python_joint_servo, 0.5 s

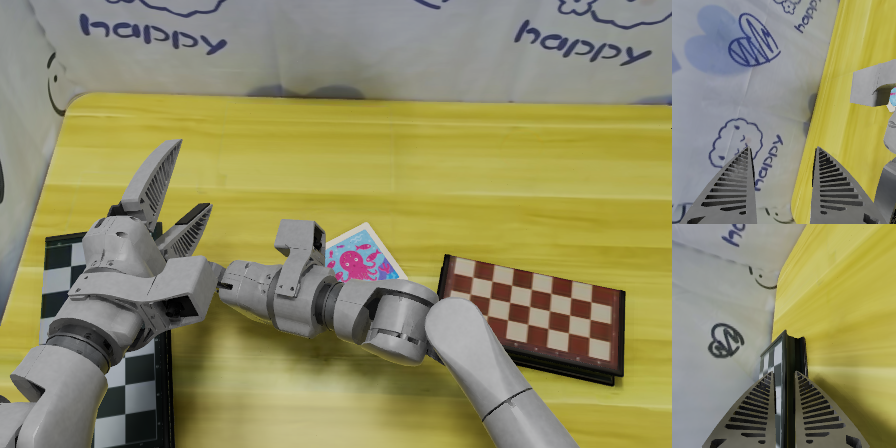R joints -68 -13 -31 -92 85 -42 -6, 434 214 50, 33 88 -34, 8 -39 -92, 24. L joints 107 66 16 -159 28 55 6, 461 168 225, 94 -18 -29, -33 -26 -91, 81. Camera 35 -16 861, 51 2 -86, 3 -100 0
right.servo_j([-1.179, -0.235, -0.535, -1.605, 1.481, -0.734, -0.107])
right.gripper.move(0.024)
left.servo_j([1.864, 1.151, 0.284, -2.773, 0.491, 0.963, 0.111])
left.gripper.move(0.081)

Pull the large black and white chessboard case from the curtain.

right.servo_j([-1.149, -0.205, -0.555, -1.554, 1.463, -0.721, -0.096])
right.gripper.move(0.008)
left.gripper.move(0.083)
